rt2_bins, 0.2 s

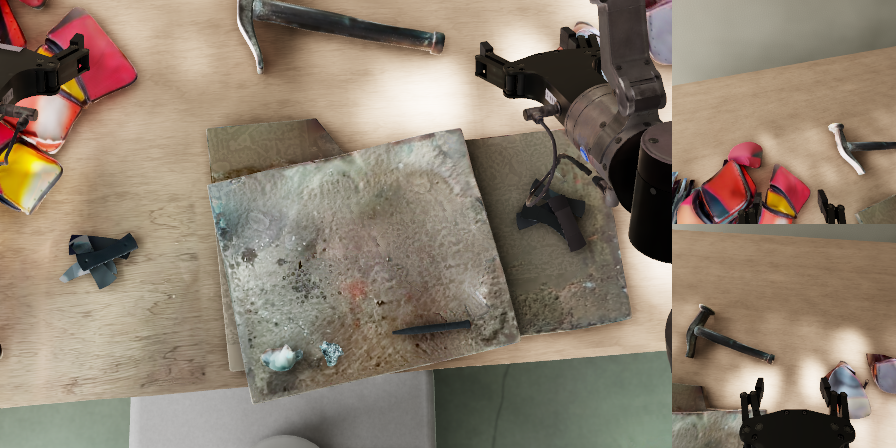R 447 -229 156, 70 15 -70, 20 -98 -2, 71. L 447 213 166, 73 -15 -67, -19 -98 2, 71. Camera 151 -7 857, 19 -6 -98, -2 -100 6

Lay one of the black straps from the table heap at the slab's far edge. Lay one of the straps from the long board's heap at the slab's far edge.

0 116 122 124 123 142 134 0 112 124 123 132 145 122 2
